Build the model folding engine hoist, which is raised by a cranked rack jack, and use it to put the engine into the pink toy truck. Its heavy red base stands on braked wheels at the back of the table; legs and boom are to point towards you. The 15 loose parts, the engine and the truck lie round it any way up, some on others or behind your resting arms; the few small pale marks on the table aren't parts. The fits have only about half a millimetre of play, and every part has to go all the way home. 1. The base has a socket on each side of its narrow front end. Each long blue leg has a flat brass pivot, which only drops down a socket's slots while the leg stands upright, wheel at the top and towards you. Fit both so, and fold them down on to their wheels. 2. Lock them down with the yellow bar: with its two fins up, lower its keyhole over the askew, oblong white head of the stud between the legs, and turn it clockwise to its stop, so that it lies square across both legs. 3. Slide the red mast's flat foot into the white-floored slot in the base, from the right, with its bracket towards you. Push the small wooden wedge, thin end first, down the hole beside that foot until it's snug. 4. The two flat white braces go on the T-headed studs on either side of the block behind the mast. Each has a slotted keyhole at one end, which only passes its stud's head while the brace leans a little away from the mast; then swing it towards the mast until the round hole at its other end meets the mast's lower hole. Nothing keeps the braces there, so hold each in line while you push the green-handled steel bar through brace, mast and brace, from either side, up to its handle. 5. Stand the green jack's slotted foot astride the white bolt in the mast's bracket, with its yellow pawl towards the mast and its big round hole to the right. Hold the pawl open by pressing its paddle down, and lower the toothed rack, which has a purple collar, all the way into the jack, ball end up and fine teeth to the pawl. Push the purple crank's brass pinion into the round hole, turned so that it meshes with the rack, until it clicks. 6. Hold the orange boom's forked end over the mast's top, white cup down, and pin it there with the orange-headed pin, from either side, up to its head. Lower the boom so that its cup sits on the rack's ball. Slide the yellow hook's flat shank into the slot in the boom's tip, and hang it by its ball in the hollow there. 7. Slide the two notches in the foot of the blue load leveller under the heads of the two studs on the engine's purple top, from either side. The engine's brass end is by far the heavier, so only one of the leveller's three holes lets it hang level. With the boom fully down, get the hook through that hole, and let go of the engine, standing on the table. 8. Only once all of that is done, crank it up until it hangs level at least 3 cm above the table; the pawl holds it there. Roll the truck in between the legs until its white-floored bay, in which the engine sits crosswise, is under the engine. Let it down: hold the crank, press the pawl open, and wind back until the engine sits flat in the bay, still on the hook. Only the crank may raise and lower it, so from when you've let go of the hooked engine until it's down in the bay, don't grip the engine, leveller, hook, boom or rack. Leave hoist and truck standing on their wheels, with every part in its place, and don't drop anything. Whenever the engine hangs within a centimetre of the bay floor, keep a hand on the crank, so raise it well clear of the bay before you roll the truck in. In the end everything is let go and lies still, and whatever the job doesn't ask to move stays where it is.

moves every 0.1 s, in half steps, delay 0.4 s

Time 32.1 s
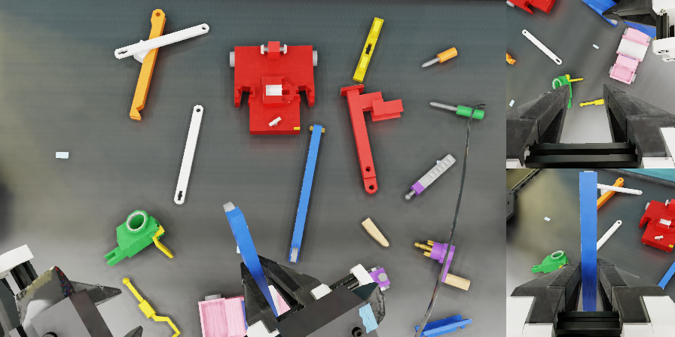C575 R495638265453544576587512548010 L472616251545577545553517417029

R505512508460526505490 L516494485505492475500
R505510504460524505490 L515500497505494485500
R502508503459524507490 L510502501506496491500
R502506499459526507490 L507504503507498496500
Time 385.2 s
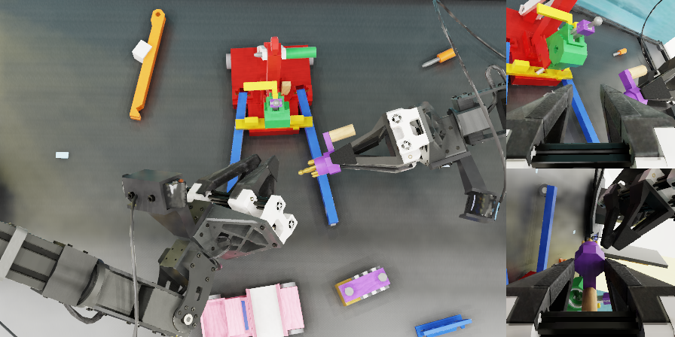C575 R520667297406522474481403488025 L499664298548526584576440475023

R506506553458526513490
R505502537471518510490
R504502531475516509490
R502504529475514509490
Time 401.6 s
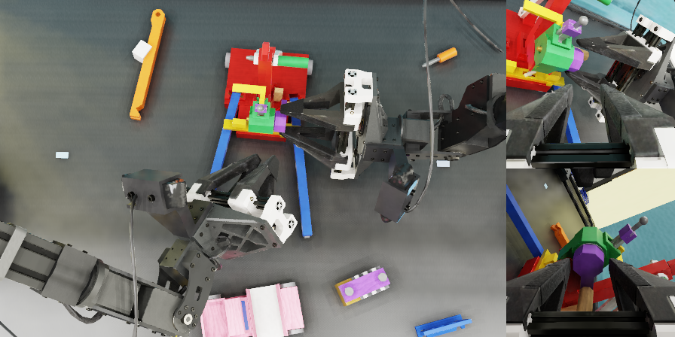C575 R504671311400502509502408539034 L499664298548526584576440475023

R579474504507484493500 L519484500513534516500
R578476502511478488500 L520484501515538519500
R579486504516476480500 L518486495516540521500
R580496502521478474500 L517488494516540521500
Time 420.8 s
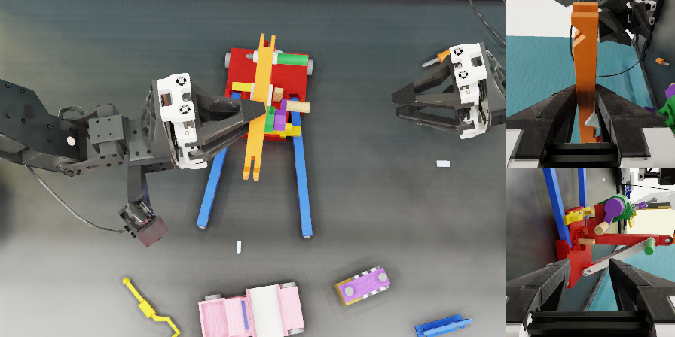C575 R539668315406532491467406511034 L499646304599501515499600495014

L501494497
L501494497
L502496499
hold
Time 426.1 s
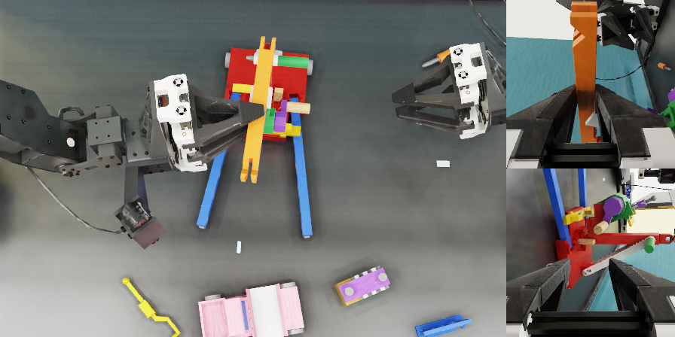C575 R539668315406532491467406511034 L499646303599499513502600494014

L501506502
L500508500
L501504502
L502504499
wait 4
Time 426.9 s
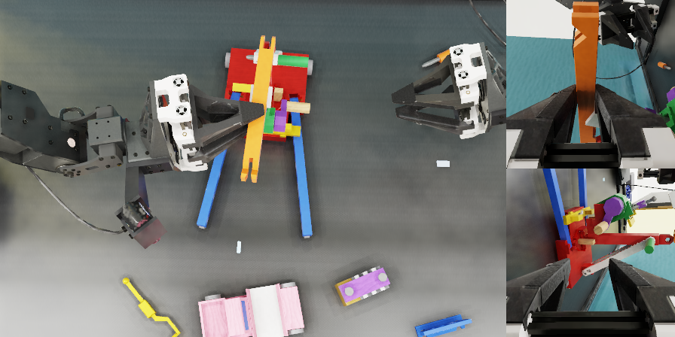C575 R539668315406532491467406511034 L499646303599499514502600494014

hold
L502492499500498500490
L500486500497496499490
L499484498
L499486498
L500486500
L500486500
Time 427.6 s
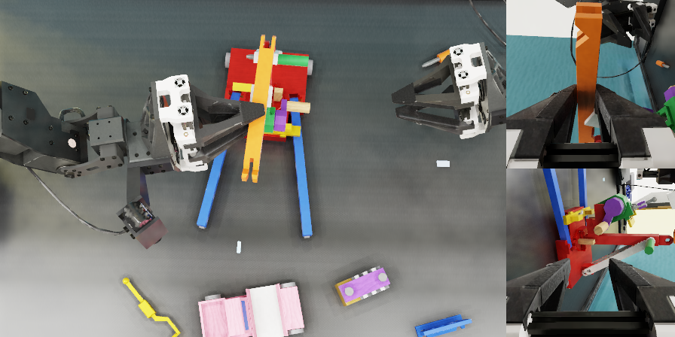C575 R539668315406532491467406511034 L499647303599500515501600493014

L499488498
L500488500
L500488500
L500492500
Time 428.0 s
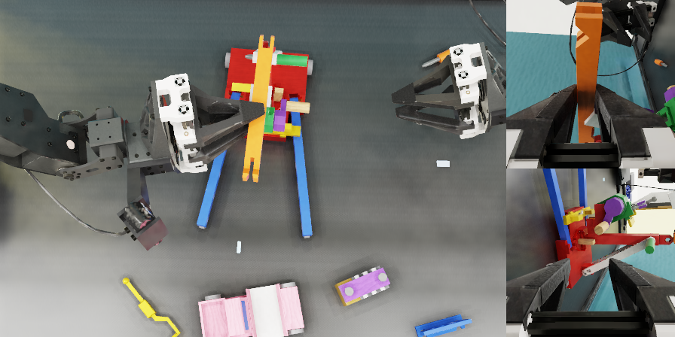C575 R539668315406532491467406511034 L499646303599501516500600492014

L500492500
L500492500
L500492500
L500492500
L500494500
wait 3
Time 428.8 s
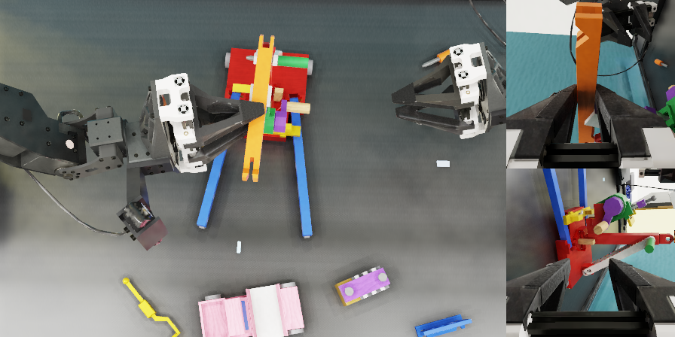C575 R539668315406532491467406511034 L499646303599501516500600492014

hold
hold
L500502500
L501506502
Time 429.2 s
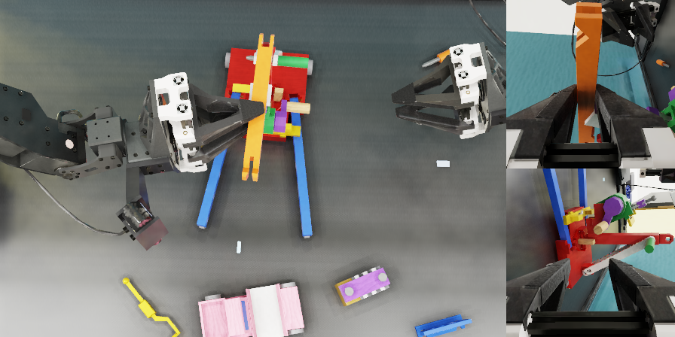C575 R539668315406532491467406511034 L499645303599500516501600492014

L501506502
L500508500
L499510503
L501510502
L499512503
L499512503
L499510503
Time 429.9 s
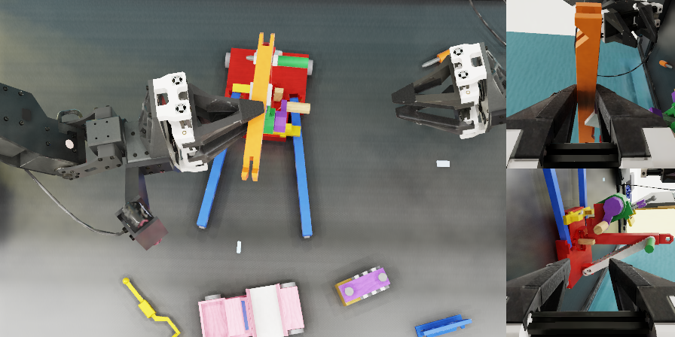C575 R539668315406532491467406511034 L499645303599499516502600492014

L499508503
L498506504
L496504505497500502490
L496506505
L498504508
L498504504
L499504503
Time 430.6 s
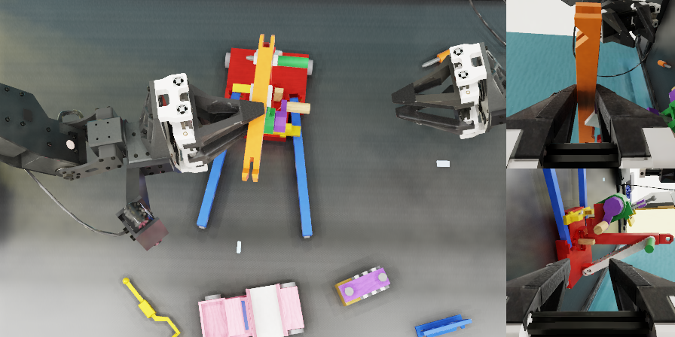C575 R539668315406532491467406511034 L499646303599500516502600492014

L498504501
L497506499
L497508502
L500508500
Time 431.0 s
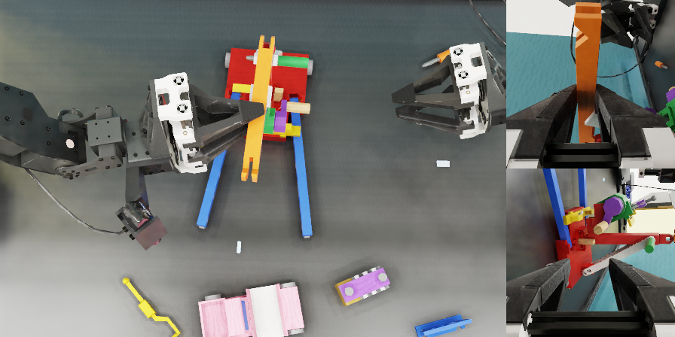C575 R539668315406532491467406511034 L499646303599500515501600491014

L500508500
L500508500
L500506500
L500508500
L500508500
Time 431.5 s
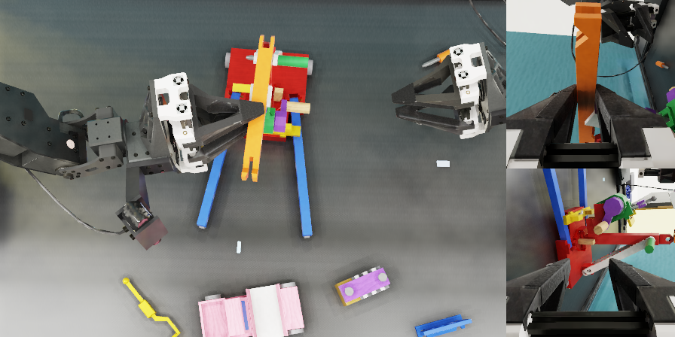C575 R539668315406532491467406511034 L499646303599500515502600491014

L500506500
L500506500
L500504500
L500504500
L500504500
L500504500
L500504500
L500504500
L500502500
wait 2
L500496500
L498488501
L499488498
L501486497
L499488498
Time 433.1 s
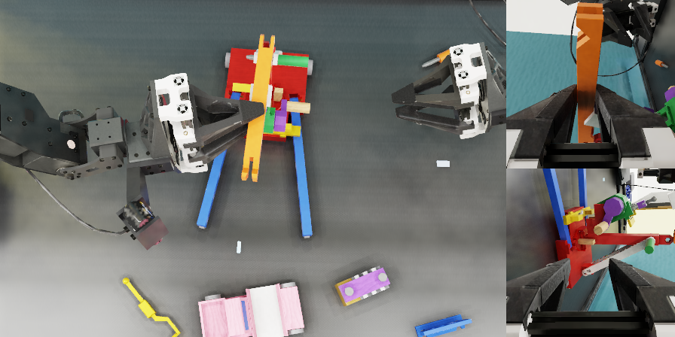C575 R539668315406532491467406511034 L499646304599500516501600492014

L501488497
L499488498
L501486497
L501488497
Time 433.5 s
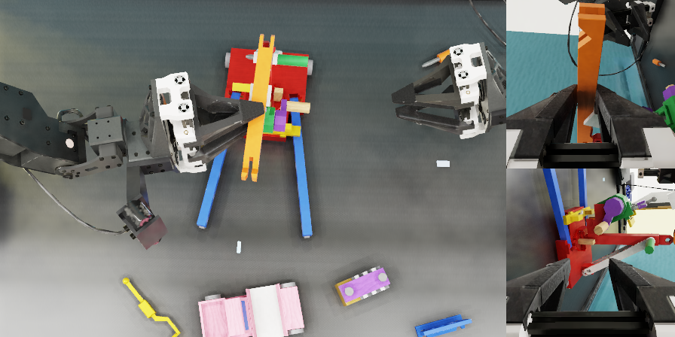C575 R539668315406532491467406511034 L499647304599502516500600491014

L501490497
L501490497
L500492500
L500492500
L500492500
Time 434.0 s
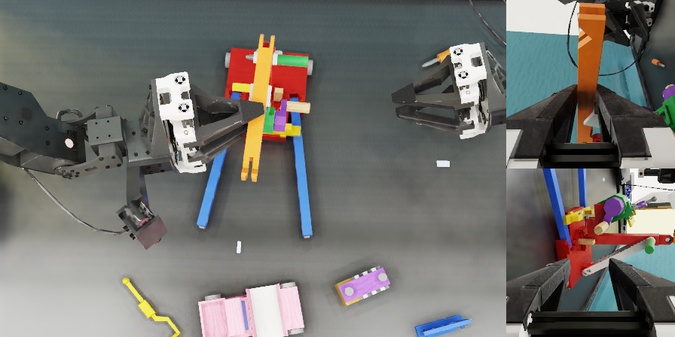C575 R539668315406532491467406511034 L499646303599502516499600491014

L499492503
L500494500
hold
hold
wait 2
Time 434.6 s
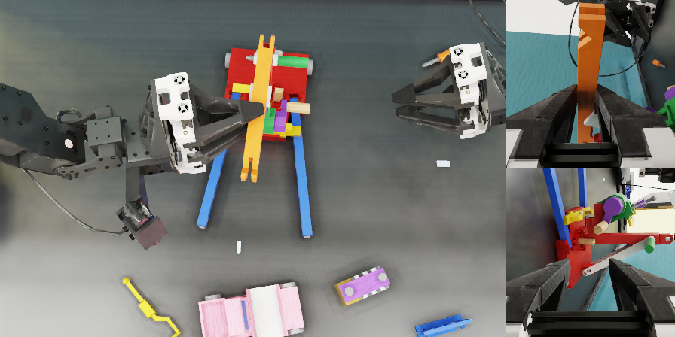C575 R539668315406532491467406511034 L499646303599502516500600491014

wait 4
L501504502
L501506502
L501508502
L501510502
L499512503
L499512503
L501514502
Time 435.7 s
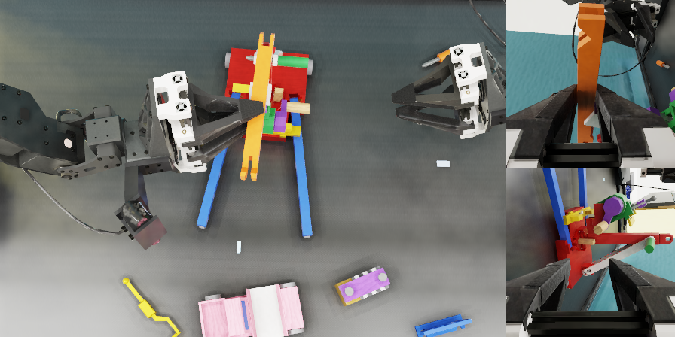C575 R539668315406532491467406511034 L499645303599500516501600491014

L499512503
L501510502
L499508503
L498506504497498502490
L495504503494498502490
L496504505
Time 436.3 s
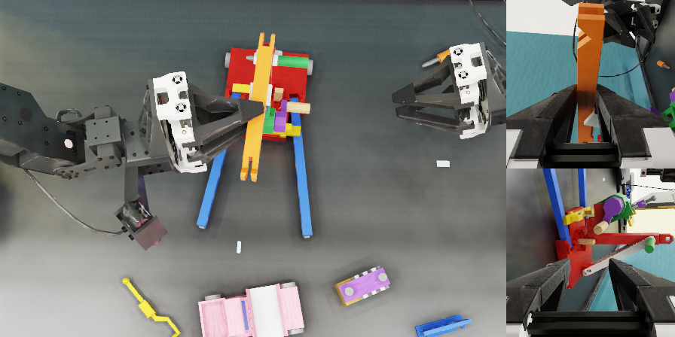C575 R539668315406532491467406511034 L499645303599500516501600491014

L497506502
L498504504
L498506504
L498506504
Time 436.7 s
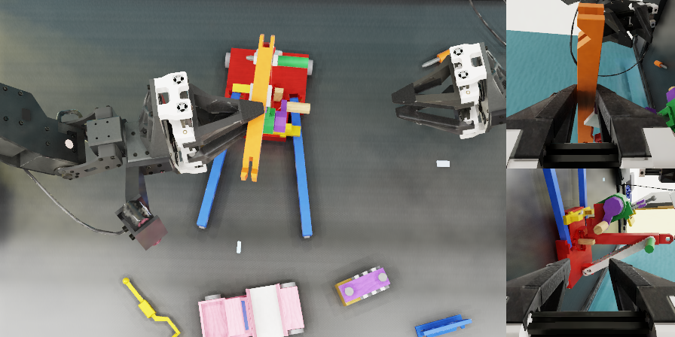C575 R539668315406532491467406511034 L499646303599501516501599490014

L498506501
L497508499
L497506499
L497506499
L501506497
L501506497
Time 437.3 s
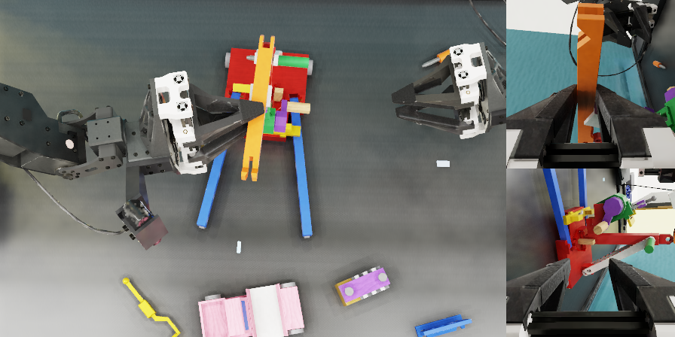C575 R539668315406532491467406511034 L499646303599501516501599489014

hold
hold
hold
hold
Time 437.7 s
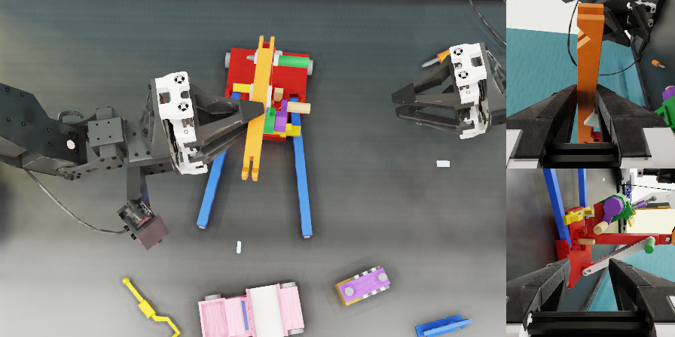C575 R539668315406532491467406511034 L499647304599501517501599489014

L501504497502502499490
L499512496
L499512496
L499514498
L499516498
L498512497
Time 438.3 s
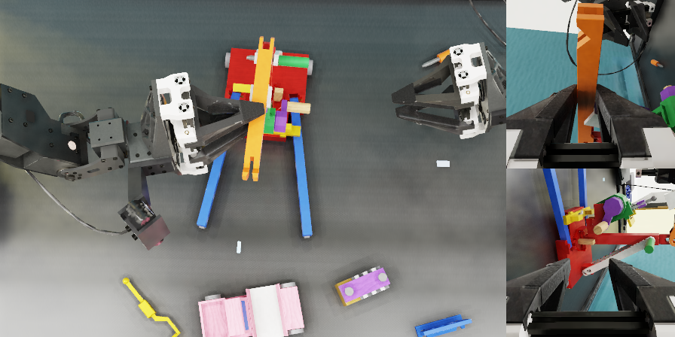C575 R539668315406532491467406511034 L499647304599501517501599489014

L498508497
L497506499
L498506497
L496504498
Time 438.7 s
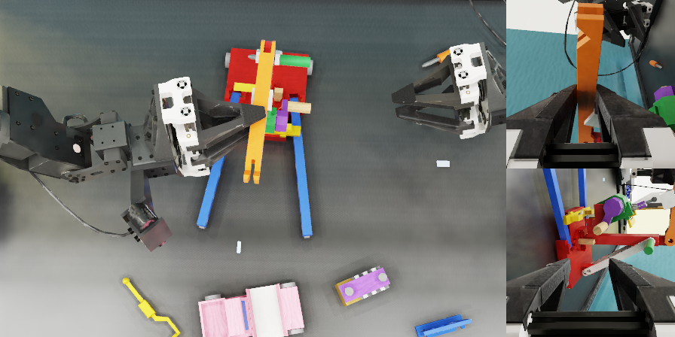C575 R539668315406532491467406511034 L499649304599500516502599490014

L497504499
L497504499
L497504499
hold
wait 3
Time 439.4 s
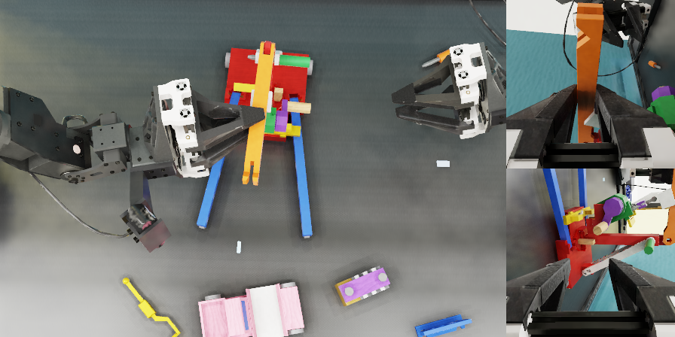C575 R539668315406532491467406511034 L499650303599501516501599489014

R502502499506494498500
R499504498511490498500
R499506496518482495500
R499508496523476495500
R502512496528472491500
R503514498531470489500
